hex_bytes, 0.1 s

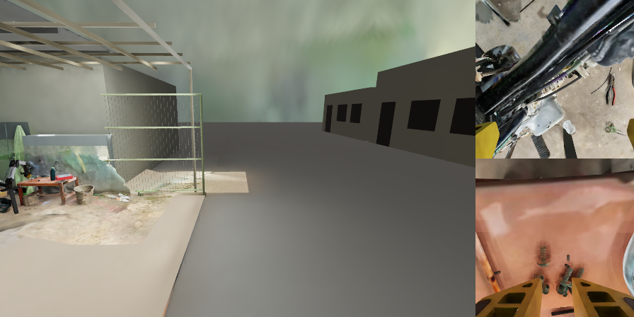R -3566 1116 3565, -4 100 9, 0 -9 100, 21. L -3995 868 2676, -38 90 21, 46 -1 89, 94. Camera 1173, 0 22 98, 100 0 0

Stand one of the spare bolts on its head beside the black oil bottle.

7FF7F781181166F7EDC52800800800800800800000
